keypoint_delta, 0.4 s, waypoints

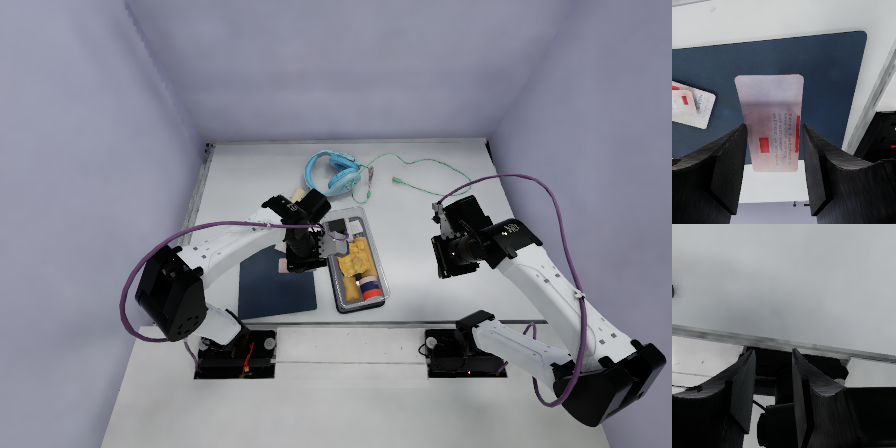R 280 694 269, -6 96 29, 98 0 22, 29. L -97 738 310, 20 98 -2, 7 -4 -100, 43. Camera 846, 0 86 51, 100 0 0

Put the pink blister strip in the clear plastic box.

R500500500504500502495500500 L529490522515503550478497513
